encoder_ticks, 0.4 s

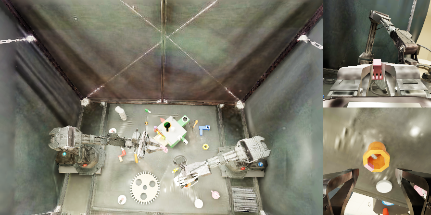R joints 16 4 24 11 63 75, -136 -154 98, -16 -7 -98, 44 -90 -1, 57. L joints 11 -2 49 22 -60 -27, 23 4 276, -12 -98 18, -97 16 20, 11. Camera -223 0 1250, 44 0 -90, 2 -100 1
2228,2090,2322,2177,2768,2906,57,2175,2023,2600,2295,1366,1743,11

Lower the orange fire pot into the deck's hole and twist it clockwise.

2237,2137,2356,2189,2696,2895,57,2175,2023,2600,2295,1366,1743,0
